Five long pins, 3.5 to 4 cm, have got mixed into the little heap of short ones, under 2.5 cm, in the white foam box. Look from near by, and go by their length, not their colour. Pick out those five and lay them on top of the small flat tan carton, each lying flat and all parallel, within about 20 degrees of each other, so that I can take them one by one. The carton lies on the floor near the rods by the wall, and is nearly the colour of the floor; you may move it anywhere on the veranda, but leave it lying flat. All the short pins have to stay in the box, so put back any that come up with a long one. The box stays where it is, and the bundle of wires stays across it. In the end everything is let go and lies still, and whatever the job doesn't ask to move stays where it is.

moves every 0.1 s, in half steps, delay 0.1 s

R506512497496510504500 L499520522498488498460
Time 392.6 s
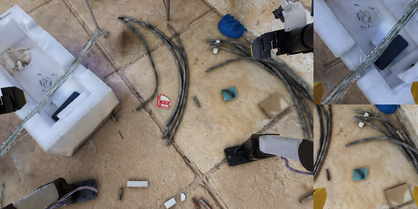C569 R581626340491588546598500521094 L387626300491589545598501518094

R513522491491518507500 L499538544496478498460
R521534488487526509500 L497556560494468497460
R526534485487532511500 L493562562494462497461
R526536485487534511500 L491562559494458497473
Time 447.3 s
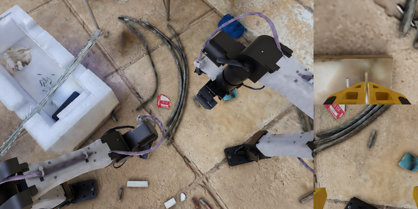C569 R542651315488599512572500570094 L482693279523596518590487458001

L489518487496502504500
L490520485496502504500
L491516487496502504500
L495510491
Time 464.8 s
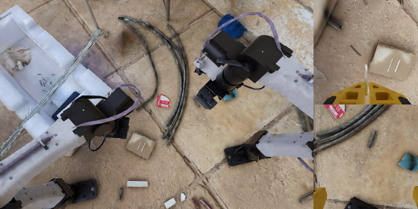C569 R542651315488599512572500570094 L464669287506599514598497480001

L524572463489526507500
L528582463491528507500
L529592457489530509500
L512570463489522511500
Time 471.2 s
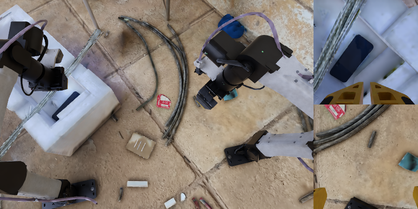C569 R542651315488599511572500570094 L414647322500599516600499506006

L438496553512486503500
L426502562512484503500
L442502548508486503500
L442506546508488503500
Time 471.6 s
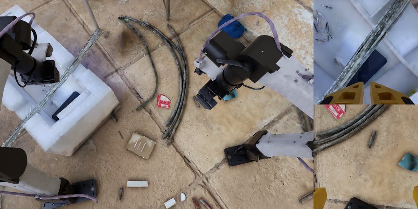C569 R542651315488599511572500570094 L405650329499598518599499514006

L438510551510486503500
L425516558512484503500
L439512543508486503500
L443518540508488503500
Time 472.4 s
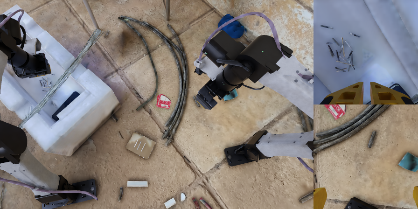C569 R542651315488599511572500570094 L389662342496598520597499526006

L445530540510490503500
L441540540508488503500
L455528525504490502500
L463524520504492504500
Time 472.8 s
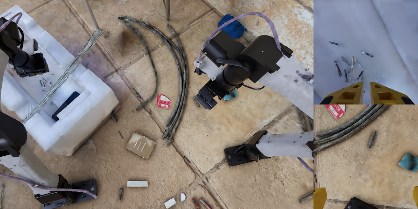C569 R542651315488599511572500570094 L382669347494597522595499530006

L465520522506494505500
L465524520504492504500
L466528512502492502500
L469522510502492502500
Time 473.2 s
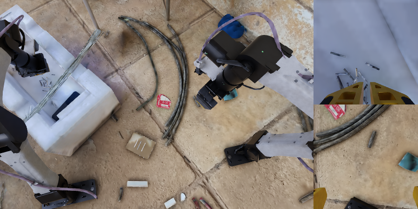C569 R542651315488599511572500570094 L380673350493597524595499531006

L473518505500494502500
L480520502
L482522502498496502500
L482520500498496502500
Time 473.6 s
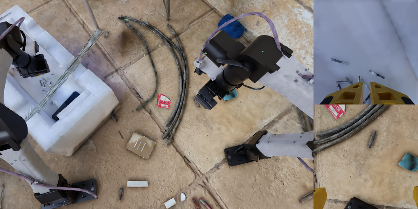C569 R542651315488599511572500570094 L379675351493597523595499532006

L484522498496496500500
L484520498496496502500
L484514498
L482506500
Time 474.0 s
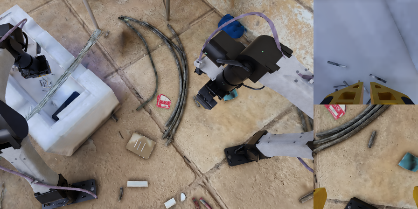C569 R542651315488599511572500570094 L379678351494598521595499532006

L482502500
L484502500
L482502500
L484502500
L488500501
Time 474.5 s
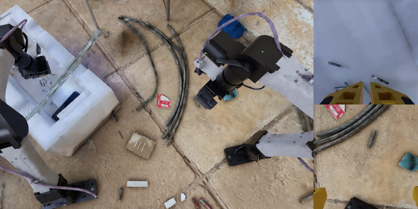C569 R542651315488599511572500570094 L378678350494598520594499533006

L494498503
L498498504
L500498504
hold
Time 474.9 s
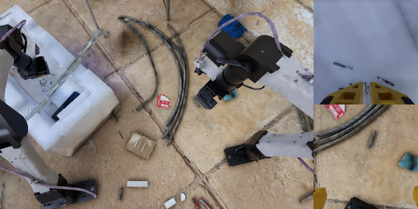C569 R542651315488599511572500570094 L377678350493598521594500533006

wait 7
L498500500
L498502500
L498506498498498500500
L498508496
L498510496
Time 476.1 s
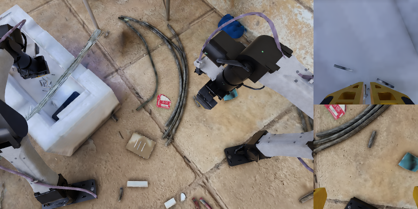C569 R542651315488599511572500570094 L377679351492598521594500533006

L498510496
L498510496496500500500
L501514492
L501518492494500499500
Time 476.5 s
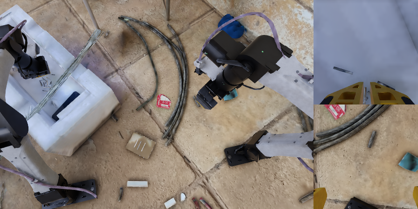C569 R542651315488599511572500570094 L376680351492598521594500533006

L501518490492498497500
L501518490492498497500
L501514492494500497500
L501506494
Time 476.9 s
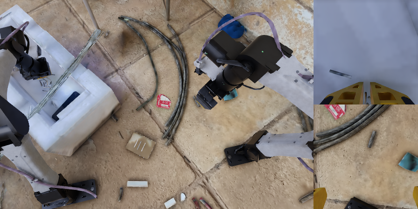C569 R542651315488599511572500570094 L376682351493598519594501534006

L501504494
L501504492
L501504492
L501504492
L501504494
L501504494
L501504494
L500504496
L500504496
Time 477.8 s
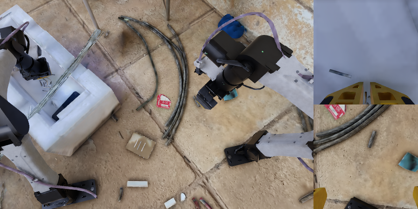C569 R542651315488599511572500570094 L377682351493598518594501534006

L500504496
L500504496
L498504496
L498504496
L500504496
L500504498
L500504498
L500504498
L500504498
hold
L500504498
L500504498
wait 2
L500472496504500502500
L501440494509500505500
L500450496509500505500
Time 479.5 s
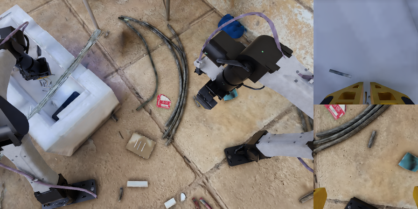C569 R542651315488599511572500570094 L377682350494598518594500534006

L500460500507500505500
L499468506510500503500
L499468508510500503500
L499474508508500503500
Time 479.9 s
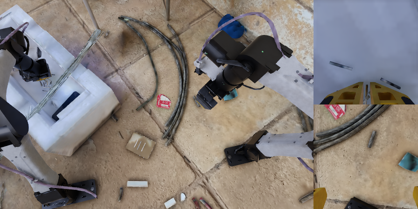C569 R542651315488599511572500570094 L377682348494599516594501534006

L499478508506500503500
L499484506
L499490506504500502500
L499490506
L499490506
L499490506
L499490506
L499490506
L499490506
L499490506
L499490506
L499490506
L499490506
L499490506
L499490506
L499490506
L499490506
L500490504
L498492504
L500492504
L500492504
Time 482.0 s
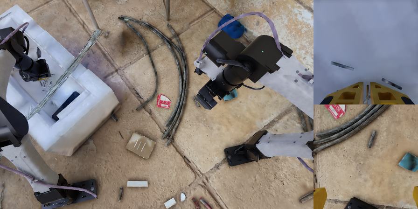C569 R542651315488599511572500570094 L376682349493598516594502534006

L502492504
L502492504
L502492502
L502494502
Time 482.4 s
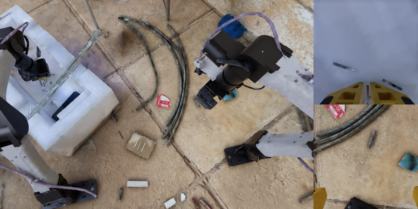C569 R542651315488599511572500570094 L376681349492598516594502534006

L502496500
L502496500
L502496500
L502496500
L502496502
L502496504
L502498504
L500502502
L500508500
L500512498
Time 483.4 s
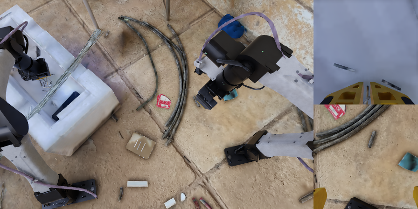C569 R542651315488599511572500570094 L376681350492598518594502534006

L502516496496500498500
L505520493494500497500
L505520491492500497500
L503518490492500497500
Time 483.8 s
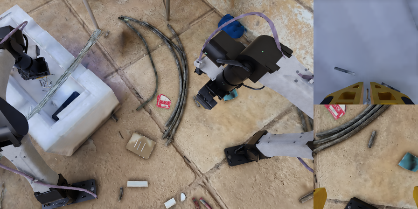C569 R542651315488599511572500570094 L376681350492598519594502534006

L503518490494500497500
L503518492494500497500
L503518492494500497500
L505518493494500497500
L505518493494500497500
L503518492494500497500
L503518494
L503516494
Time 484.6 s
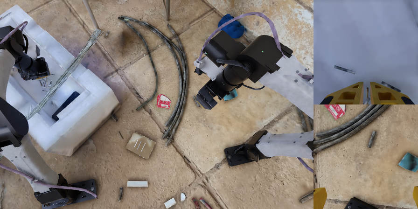C569 R542651315488599511572500570094 L376681350492598518594502534006

L502516496
L502514496
L502510496
L500506498
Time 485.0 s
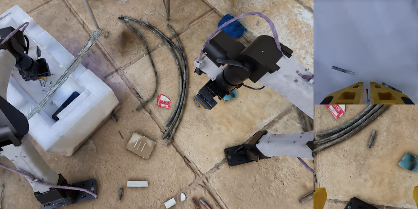C569 R542651315488599511572500570094 L376682350492598517594501534006

L500506498
L500506498
L502506498
L500506498
L500506498
L500506498
L502506498
L502506498
L500506498
L500506498
L500506498
L502506498498500500495
L500506498498500500495
L498504498
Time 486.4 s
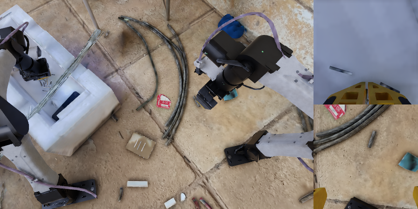C569 R542651315488599511572500570094 L377682350494598517594500534001

L496504498
L496504498
L496504498
L496504498
L494486499504500502500
L494466499507500505500
L496444500511500505500
L498420502517500508500
L496386502527500509500
L496352504535500512500
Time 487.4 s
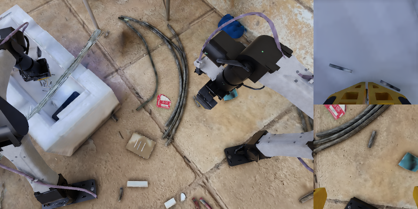C569 R542651315488599511572500570094 L377681348494598517594500534001

L495358509535500512500
L501342508537500512500
L508338501535500512500
L504358504533500512500
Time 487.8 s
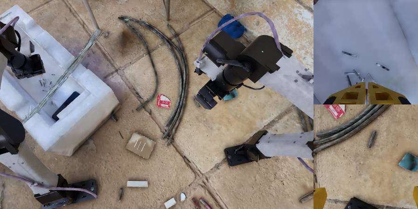C569 R542651315488599511572500570094 L378669347492597524594500534001

L529346491533498512500
L560344471527500511500
L551364476525500511500
L532384486527498511500
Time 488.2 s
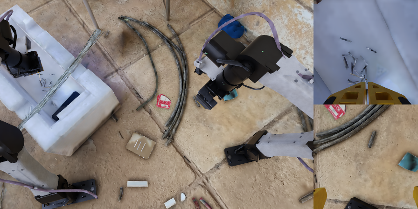C569 R542651315488599511572500570094 L386656344492595529595498532001

L514412487521496510500
L506426485515494510500
L506428485515496510500
L508424487519498510500
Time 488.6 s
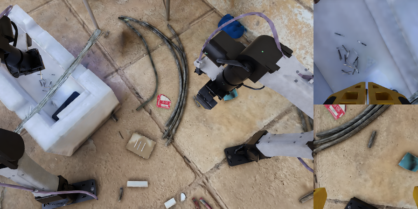C569 R542651315488599511572500570094 L388654342491595529594499533001

L507420489521498510500
L508420487519498510500
L508422487519498510500
L503426490519498510500
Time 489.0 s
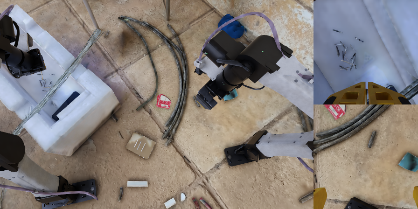C569 R542651315488599511572500570094 L391652341491595529594499533001

L499428492519498510500
L495432491519498508500
L495434493519498508500
L495434493519498508500
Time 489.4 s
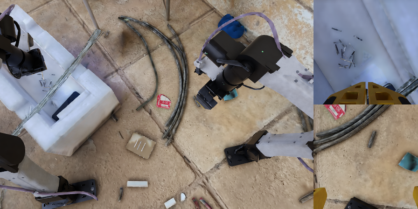C569 R542651315488599511572500570094 L391651340491595530594499534001

L494434495519498508500
L494440497517498508500
L496458500513498508500
L498476504507500505500
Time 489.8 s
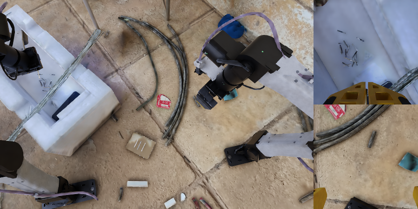C569 R542651315488599511572500570094 L391644339488593535594499534001

L499488506
L499492506
L500494504
L500498504
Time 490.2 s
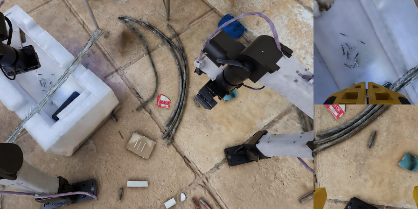C569 R542651315488599511572500570094 L391643339486592537594500535001

hold
hold
hold
hold
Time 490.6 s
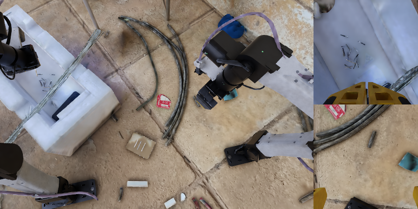C569 R542651315488599511572500570094 L391642340486592538594500535001

L502504500
L526500485498502500500
L552498470496506500500
L555498462496506500500
L558496450496504500500
L559502444494504499500
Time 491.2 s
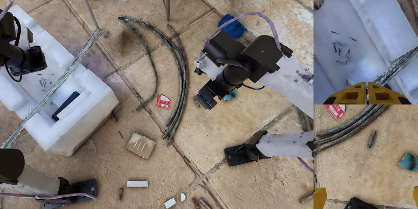C569 R542651315488599511572500570094 L399641337488591539596500530001

L563506441492506499500
L565510441490506499500
L565512439490508501500
L567514439490508501500
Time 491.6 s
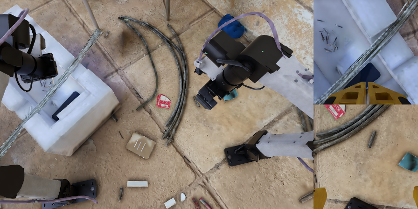C569 R542651315488599511572500570094 L412640329491592537597500523001

L544512453492504501500
L541514454492504501500
L548518449490506501500
L563522441488510501500
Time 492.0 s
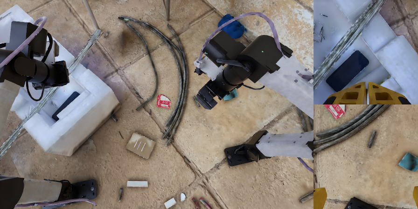C569 R542651315488599511572500570094 L422641323493593535599501517001

L546518453492508501500
L544522453492508501500
L548526449490510503500
L561530443490512501500
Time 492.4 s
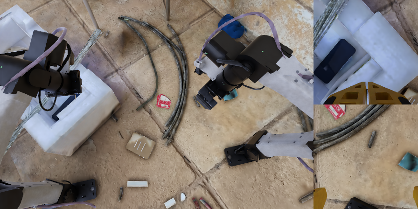C569 R542651315488599511572500570094 L432642316497594533600501508001

L541526454492508501500
L539528454492508501500
L546532453492510501500
L558538448492514501500
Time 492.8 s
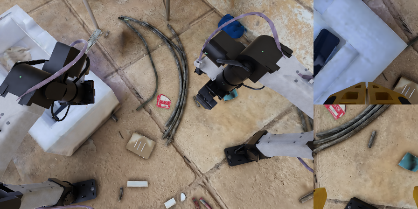C569 R542651315488599511572500570094 L442645309500595530600501499001

L541532460492508501500
L539538460494508501500
L543544459494510501500
L554554452492514501500
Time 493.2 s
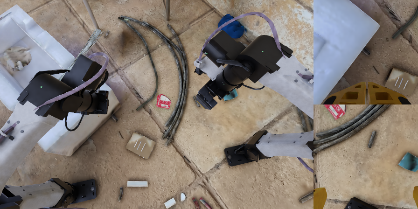C569 R542651315488599511572500570094 L452650303503596529600500490001

L537542462492510501500
L535546462492510501500
L541554460492512501500
L550564453492514501500
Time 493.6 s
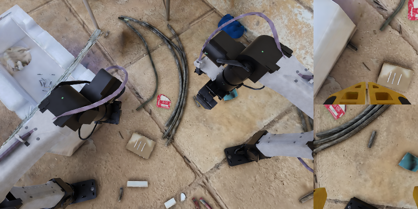C569 R542651315488599511572500570094 L461655299506596528598499482001

L535554462492510503500
L533560461490510503500
L537568462490510503500
L543582455487512505500
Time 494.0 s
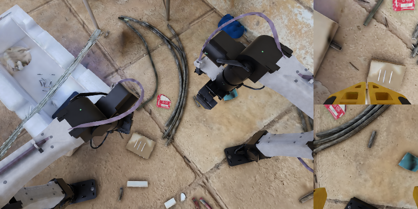C569 R542651315488599511572500570094 L469661294510595528596498474001

L529572459487510507500
L529572461487508507500
L533576461489510505500
L539588456489512507500
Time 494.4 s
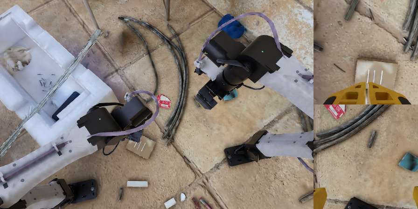C569 R542651315488599511572500570094 L477669290513596526594497467001

L534594454489512509500
L529592457489510509500
L520584462491508507500
L512578467491506507500
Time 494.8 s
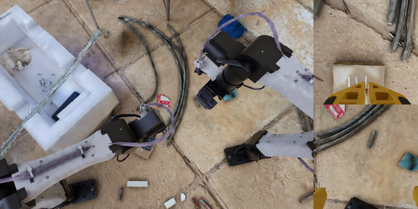C569 R542651315488599511572500570094 L486680285515596524591496459001

L503572470491504509500
L497566473491502509500
L495560477491502509500
L490550481491502509500
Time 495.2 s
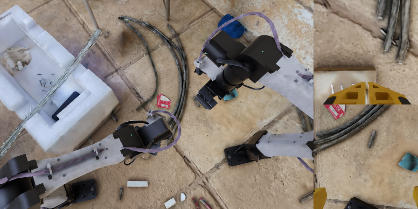C569 R542651315488599511572500570094 L489686282515596524590497457001

L484546482491500509500
L480546482491500511500
L478546481490500513500
L478548481488500513500
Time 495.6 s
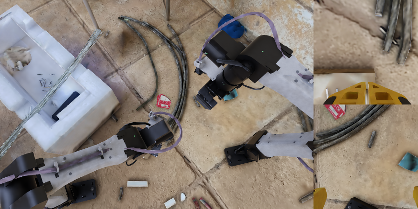C569 R542651315488599511572500570094 L489689282514596523590498456001

L478548483488500513500
L478544483491498511500
L480538486491498511500
L480532486491498509500
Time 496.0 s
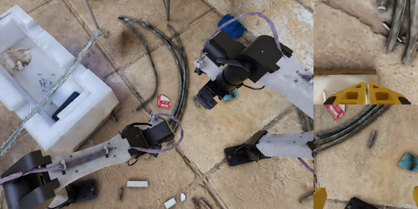C569 R542651315488599511572500570094 L489692281511597521590499457001

L482528486493500507500
L482526486493500507500
L482526486493500507500
L485522488493500505500
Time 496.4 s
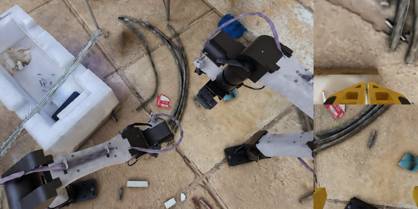C569 R542651315488599511572500570094 L488693281509598520590500457001

L489514491496500504500
L494508495
hold
hold
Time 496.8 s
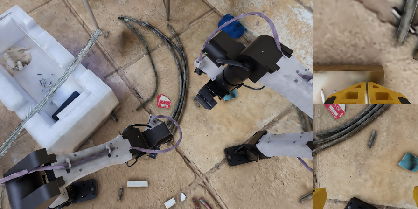C569 R542651315488599511572500570094 L486695280508598518590501457001

hold
L500500502500500500514
L500500502500500500511
L500500502500500500506
hold
